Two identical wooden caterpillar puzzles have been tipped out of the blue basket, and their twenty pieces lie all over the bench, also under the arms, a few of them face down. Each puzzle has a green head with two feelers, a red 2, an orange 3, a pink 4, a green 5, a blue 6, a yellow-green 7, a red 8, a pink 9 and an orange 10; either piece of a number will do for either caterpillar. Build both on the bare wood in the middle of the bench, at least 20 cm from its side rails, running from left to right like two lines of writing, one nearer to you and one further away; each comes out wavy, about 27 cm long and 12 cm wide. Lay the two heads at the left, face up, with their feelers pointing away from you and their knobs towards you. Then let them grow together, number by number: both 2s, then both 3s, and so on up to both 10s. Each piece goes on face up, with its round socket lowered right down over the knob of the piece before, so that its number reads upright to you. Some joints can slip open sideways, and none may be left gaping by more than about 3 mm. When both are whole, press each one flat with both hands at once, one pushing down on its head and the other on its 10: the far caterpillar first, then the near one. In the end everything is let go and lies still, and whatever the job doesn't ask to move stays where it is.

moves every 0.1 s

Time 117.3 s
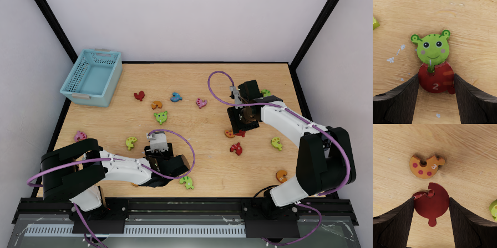C559 R553695359490593536596500528049 L472707337488553584599498516049

L500502497495501501490
L500502497495501501490
L500502497495501500490
L500502497495501500490
L500502497496501500490
L500502496496500501490
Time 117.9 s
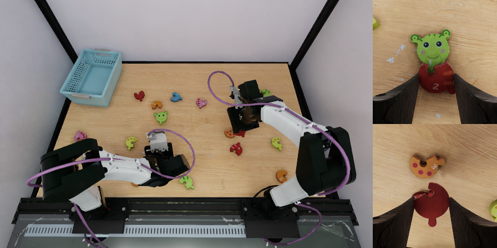C559 R553695359490593536596500528049 L472707337488554584599498515049

L499502496496500501490
L499502496496500501490
L500502497496500501490
L500497499499500500490
L501491500502500499490
L499491498
L498492495500499500490
L496490490
L497488488500499501490
L501485487501500501490
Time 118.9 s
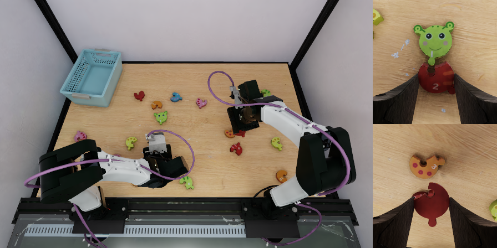C559 R553695359490593536596500528049 L470707334487556582599501516049

L503484489
L506485493
L509486496503500498490
L510487500504500497490
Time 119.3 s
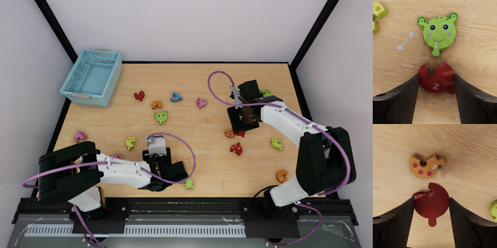C559 R553695359490593536596500528049 L470707331486557581599503515049

L511488504504500496490
L510489506504500496490
L509490507504500497490
L508490507503500497490
L509490506503500497490
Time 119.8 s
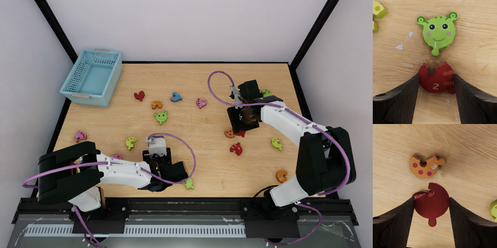C559 R553695359490593536596500528049 L470707331486557581599503515049

L509490506504500497490
L508490506504500497490
L508490506504500497490
L508490506504500497490
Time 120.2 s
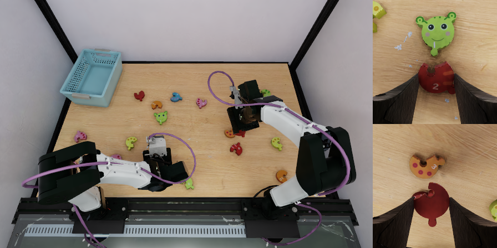C559 R553695359490593536596500528049 L470707331487557581599503514049

L507490506504499497490
L506490505503499498490
L506491505503499498490
L505491505503499498490
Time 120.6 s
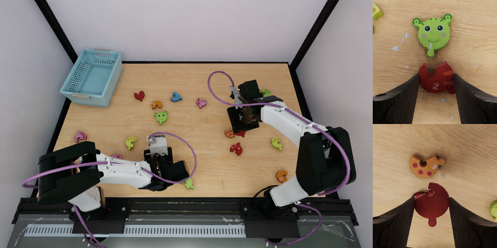C559 R553695359490593536596500528049 L472707332488557582599501514049

L502493504
L499495503
L499496502
L499496502
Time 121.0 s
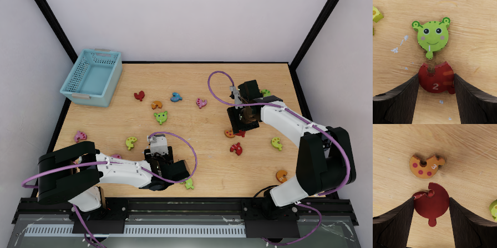C559 R553695359490593536596500528049 L472706333487556582599501514049

L500497501
hold
hold
hold
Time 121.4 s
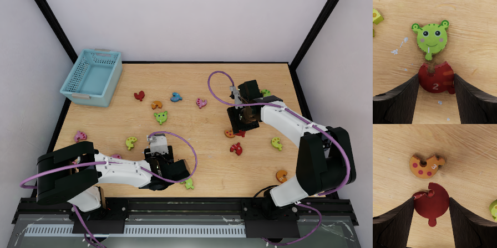C559 R553695359490593536596500528049 L472705333488555583599500515049

L499501499
L499501499
hold
hold
hold
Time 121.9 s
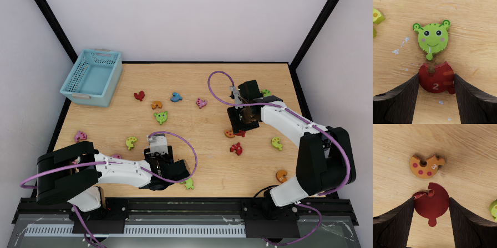C559 R553695359490593536596500528049 L472705333487555583599501515049

hold
L499502501501504500490
L497503503502508499490
L495504503501508499490
L494507503500505500490
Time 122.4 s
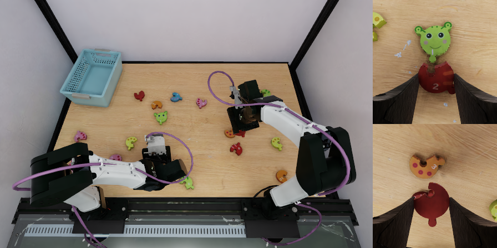C559 R553695359490593536596500528049 L470705334490553584599500511049

L500507503500503500490
L502510501499503500490
L499511501498503501490
L497513501498502501490
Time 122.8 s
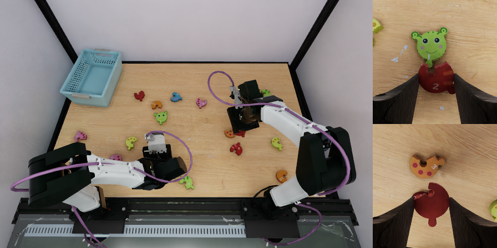C559 R553695359490593536596500528049 L471704336492552585599498510049

L495515499497502502490
L495516497497502502490
L495516497497503503490
L495516498497503503490
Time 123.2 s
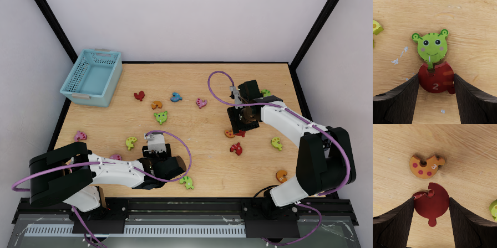C559 R553695359490593536596500528049 L471704336492551585599498510049

L495515500496503502490
L496514500496502502490
L497514500496502502490
L498514499496503502490
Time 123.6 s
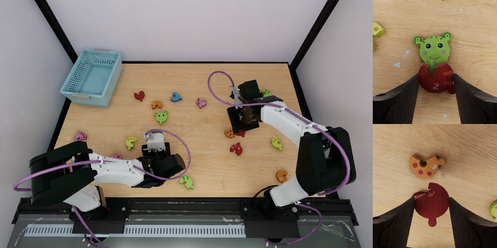C559 R553695359490593536596500528049 L470704338491551586599499511049

L499513499496503502490
L499512499496503501490
L499512498496503501490
L500512497496503501490
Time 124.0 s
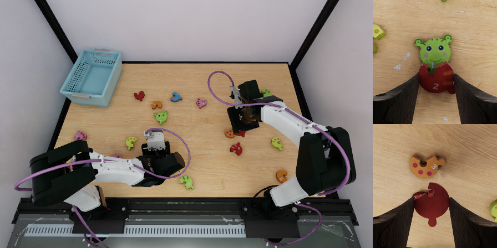C559 R553695359490593536596500528049 L470705339491551585599499511049

L500512496496503501490
L500512496496503501490
L500512496496503500490
L499511496497503501490
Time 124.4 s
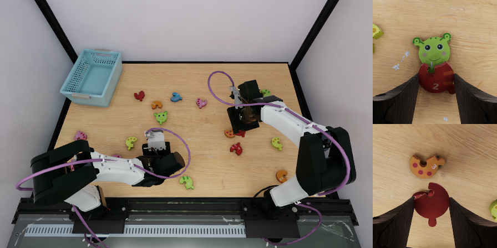C559 R553695359490593536596500528049 L470706338492553585600500510049

L498508497
L500504498
L500503498
L499503498
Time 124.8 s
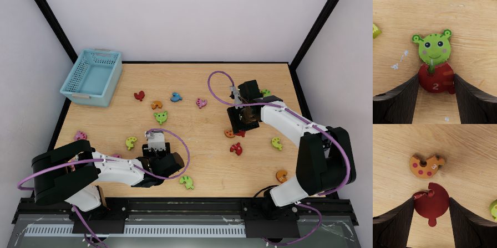C559 R553695359490593536596500528049 L470707338493553585600500509049

L499503498
L499503498
L499502498
L498502498
L498502498
L498502498
L499502498
L498502498
L499502498
L499502497
L500502497
L500502497499501501490
L500502497
L500502497
L500502497
L500502497
L500502497
L500502497
hold
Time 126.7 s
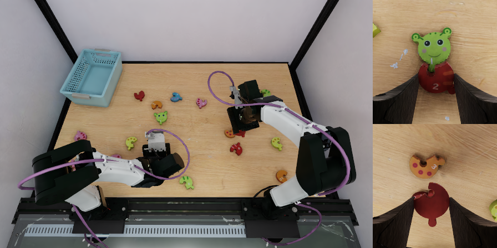C559 R553695359490593536596500528049 L470707338493553584600500508049

hold
L501500500500502503490
L502499501500504506490
L502499501500504505509
L502499501500503505500
L501501501499502503500
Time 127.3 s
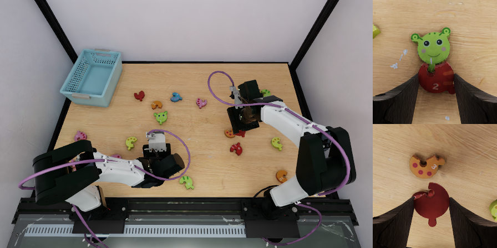C559 R553695359490593536596500528049 L470707338493553585600501507050

L500503501499501502500
L499504501499499501500
L498506500498498500500
L497508499498498500500
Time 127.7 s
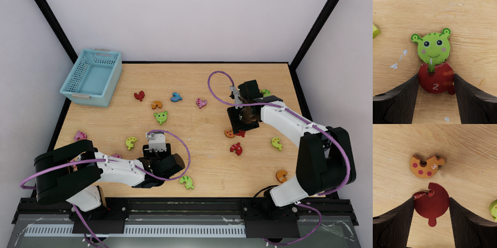C559 R553695359490593536596500528049 L470707338493552585600501508050

L497509499497498500500
L497508499
L497507499497500501500
L499505500
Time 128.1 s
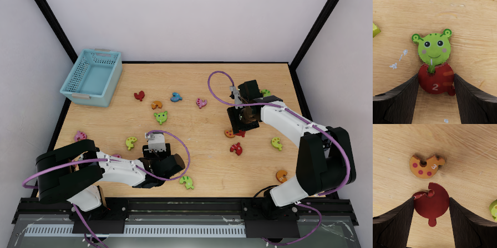C559 R553695359490593536596500528049 L470708338492551585600499510050

L500503501498500501500
L500503501
L500503501
L499503501
L499503501
L500503501
L500503501
L500503501
L500503501
L499503501
L500503501
L500503501
L500503501
L500503501
L500503500
L501503499498501500500
L501504499
L501505498497502501500
L500507497496502502500
L499508495495502502500
L498509495495502503500
L499510494495502502500
L498510495495502502500
L498510495495502502500
L499507497496502502500
L500505498497501501500
L500505498497501501500
L500505498497501501500
L500505498497501501500
L500505498497501501500
L500505498497501501500
L500505498497501501500
L500505498497501501500
L500505498497501501500
L500505498497501501500
L500505498497501501500
L500505498497501501500
L500505498497501501500
L500505498497501501500
L500502499499501501514
L500500500500500500507
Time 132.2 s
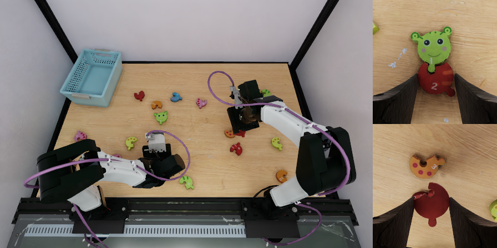C559 R553695359490593536596500528049 L470709338492553585600500509056

L500498501
L501495502
L501493503502499499500
L501492503
L501493503
L501494503
L501494503
L501494503
L501494503
L500494503
L500494503
L500494503
L500494502
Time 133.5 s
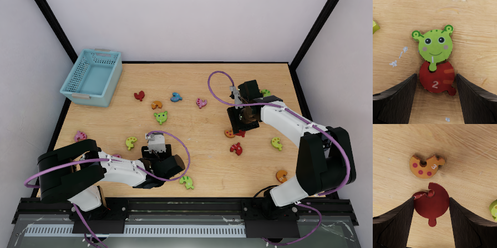C559 R553695359490593536596500528049 L470709338492553585600500510057

L500494502
L500495503
L502495503
L503495503
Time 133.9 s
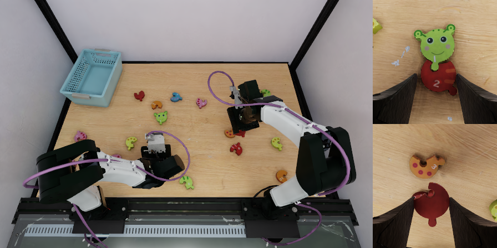C559 R553695359490593536596500528049 L469709337491553584600502510057

L503495503
L503495503
L503495503
L502496503
L502497503
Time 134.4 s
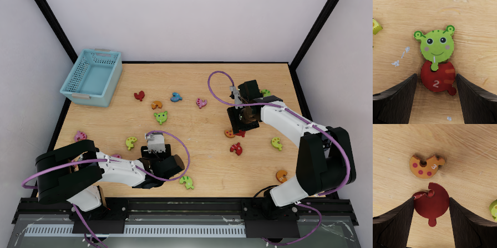C559 R553695359490593536596500528049 L469708337491553585600501510057

L502497503
L502498502
L503498502
L503498502
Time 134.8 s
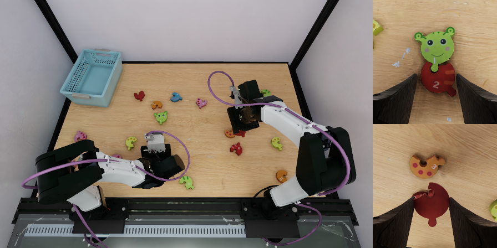C559 R553695359490593536596500528049 L469708338491552585599501510057

L502499501
L502499501
hold
hold
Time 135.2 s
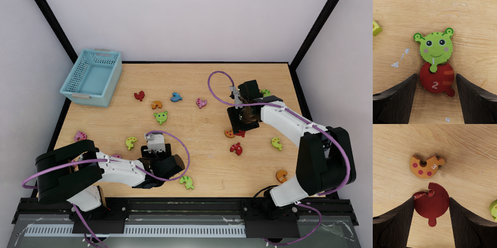C559 R553695359490593536596500528049 L470708338491552585599500510057

hold
R496493501500502504490 L501499501500500500519
R492486501501503507490 L501498501500500499519
R486479500499504513490 L501496500500500499514
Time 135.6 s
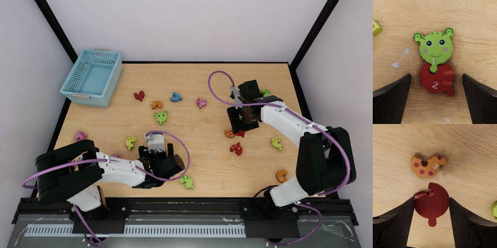C559 R552695358489593535596501527049 L470708338491552585599500510075

R481472500498506518490 L500495500
R477470501495507523490 L502485498501500497500
R474471499492507525490 L503476496502500495500
R472475497489507526490 L506465495503500492500
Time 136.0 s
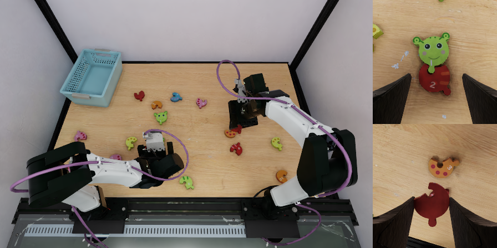C559 R547687359473590533596521520049 L471703338494550586599494510076

R471478495488506527490 L509458495504500489500
R470482494486506527490 L511468496503502489500
R471484494485506527490 L511480497501505491500
R470484496485506527490 L511490500500508491500
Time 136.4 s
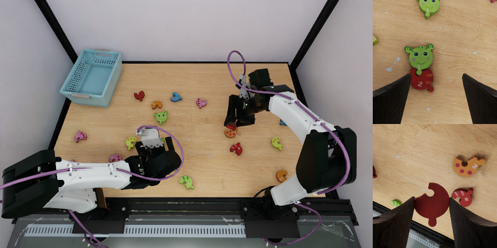C559 R541683359458586528591541512049 L474691338502545589598481508076

R470482498485506528490 L515493502499512490500
R470482500486507528490 L519491503499516486495
R470483502486507529490 L523487504499520484495
R470483502486507529490 L527483504500522481493
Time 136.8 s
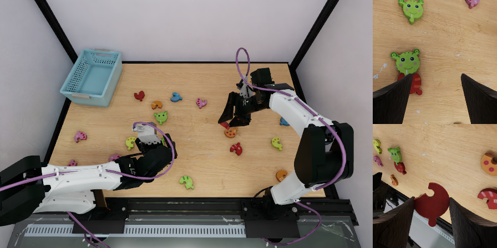C559 R535680358441578521579561499049 L478687340515542589595468499072

R470484501486506529490 L531481503500524480500
R471483500486506529490 L532481502500524480495
R472484498485506529490 L533482501501525480500
R473485497485506528490 L534482500501525480500
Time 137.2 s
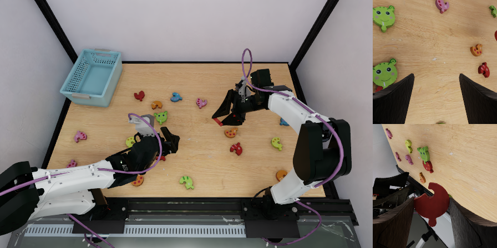C559 R526675359424562518560578484049 L484680343538535585584449484066

R473484498485505527490 L534481499501526479500
R476483498487504525490 L535479499501526478500
R477483498489503523490 L534481498501526478500
R481485498490503521490 L533482497501526479500
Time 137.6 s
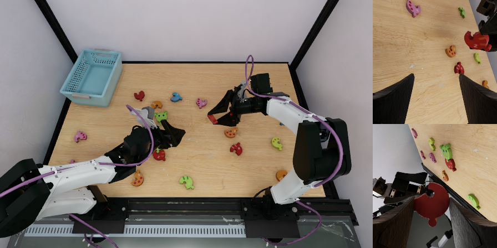C559 R522672360414548518542586470049 L491674347557525578570434471066

R483487497491502518490 L532480497501525478500
R486488497494500514490 L526482494501520482500
R487488496496499512490 L524481495502519483500
R488490496496499512490 L522479496502518483500
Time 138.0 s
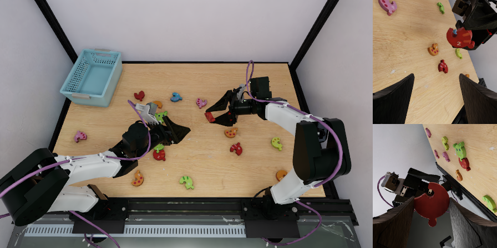C559 R519670361411541520532587464049 L496673348568518571557426464066

R490493494496498510490 L518482497502515486500
R491495492496498508490 L517485498501514487500
R491495492497497507490 L519483497502514487500
R492497491498497505490 L516484498502512489500
